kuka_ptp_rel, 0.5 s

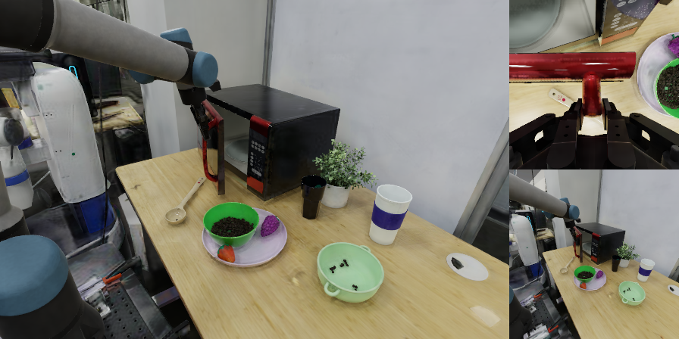R joints -163 -81 101 -120 -98 38, 517 267 243, 19 -8 -98, -37 -93 0, 21. Camera 60 -475 589, 59 65 -49, 74 -67 1

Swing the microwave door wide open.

PTP_REL {A1 -0.02, A2 0.01, A3 -0.64, A4 0.84, A5 0.08, A6 -0.07}
GRIP(50.0)
